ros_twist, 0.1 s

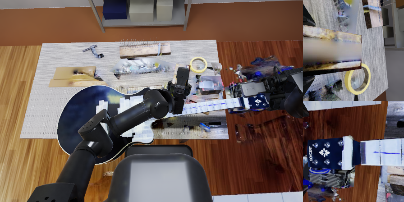R 419 -473 146, 3 -19 -98, 99 10 1, 103. L 521 -110 66, 69 -15 -71, -20 -98 1, 78. Camera 154 -4 901, 31 4 -95, 1 -100 -4

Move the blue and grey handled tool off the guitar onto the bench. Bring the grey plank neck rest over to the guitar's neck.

right_twist: {linear: {x: 0.017, y: -0.011, z: -0.037}, angular: {x: -0.06, y: -0.03, z: 0.13}}
right_gripper: {position: 0.104}
left_twist: {linear: {x: -0.003, y: -0.007, z: 0.004}, angular: {x: 0.00, y: 0.00, z: 0.00}}
left_gripper: {position: 0.095}
